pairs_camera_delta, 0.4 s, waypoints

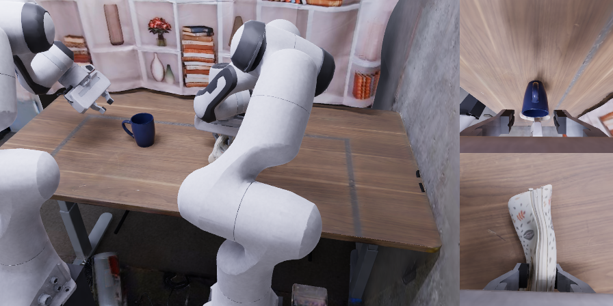R -23 -44 1349, 0 80 59, -95 -19 26, 22. L -438 -169 1349, 70 64 33, 17 -59 79, 50. Camera 816, 0 -80 -60

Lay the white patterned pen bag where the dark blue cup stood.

R: position x=-1 y=-1 z=+0 grip=+46 | L: rotation rx=-0.1 ry=+0.0 rz=+0.0 grip=-1
